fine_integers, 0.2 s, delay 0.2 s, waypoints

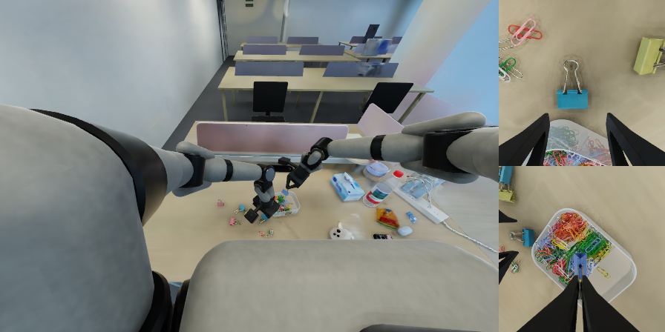R 483 -124 131, -1 36 -93, 73 -64 -26, 4. L 396 -11 51, 1 2 -100, 71 70 2, 50. Base. Camera 63 60 689, 71 0 -71, 0 -100 0
48304,-12355,13078,-25600,-11066,-1879,360,39611,-1142,5083,12138,28905,311,4989,0,0,0

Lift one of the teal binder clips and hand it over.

48920,-14132,12779,-26709,-11787,-2152,178,39507,-1252,4756,12174,28894,343,4905,-1,0,-9
